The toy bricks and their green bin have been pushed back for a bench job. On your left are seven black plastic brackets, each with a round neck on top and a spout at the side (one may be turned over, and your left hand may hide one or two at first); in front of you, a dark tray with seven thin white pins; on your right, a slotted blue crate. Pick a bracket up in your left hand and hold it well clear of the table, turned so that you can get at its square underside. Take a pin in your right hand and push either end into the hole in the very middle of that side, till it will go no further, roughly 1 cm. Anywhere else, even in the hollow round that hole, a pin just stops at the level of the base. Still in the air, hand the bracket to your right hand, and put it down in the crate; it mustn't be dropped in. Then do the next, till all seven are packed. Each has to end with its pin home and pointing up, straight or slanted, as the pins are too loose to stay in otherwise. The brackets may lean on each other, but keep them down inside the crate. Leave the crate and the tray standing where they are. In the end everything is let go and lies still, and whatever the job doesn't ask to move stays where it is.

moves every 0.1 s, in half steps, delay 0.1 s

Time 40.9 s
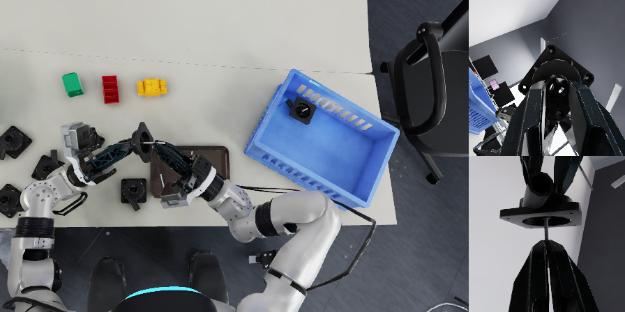C574 R498667284421472554472437427001e563652254 L489670284576446537464419454017e449686227

R496498500
R498496500
R498496500
R498496500
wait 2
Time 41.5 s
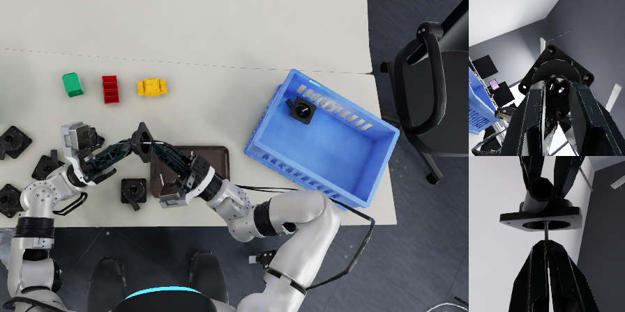C574 R498667284420472554473437427001e563652254 L489670284576446536464419454017e449686227

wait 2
R500498500502500500514
R500498500502500500514
R502498502502502500509
R506494506 L498506502
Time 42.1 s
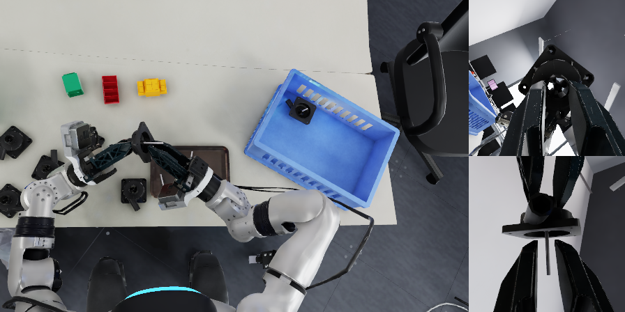C574 R497668283420473553473437427014e563652254 L489669284575445535463420453017e449686227

R506494504 L498506502
R502496502 L498506500
R502498502480500493512 L500504500
R502500500461500486512
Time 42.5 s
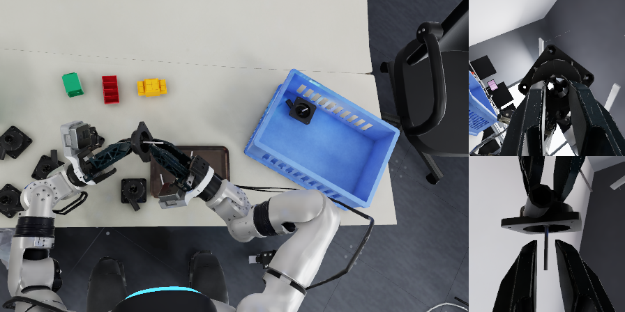C574 R498666284420474554472437428019e564649253 L489670284575445536463420453017e449686227

R500506498425498478519
R496516494401496474514
R495518488387492480519
R491522481381486487513
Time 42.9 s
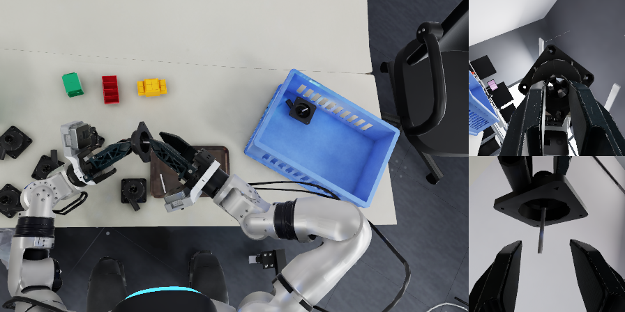C574 R499665285419512558461416463044e569636247 L489670284575445536463419453017e449686227

R493518484380486497518
R495506490384486503513e494498506
R494496492387488516519e485516523
R492482496390490524513
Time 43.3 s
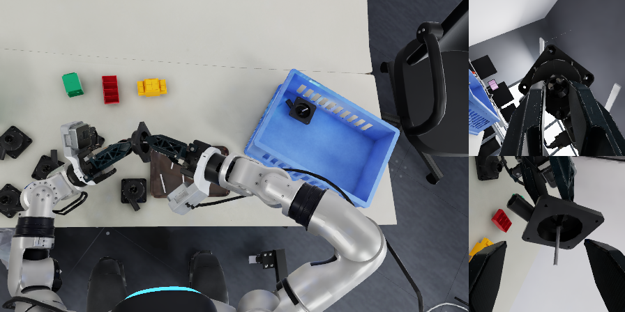C574 R499670283417548530458413524068e569632246 L489670284575445536464419454017e449686227

R494474500394494534506
R496472506398500540500
R497470510401506549500
R497470512403510553500
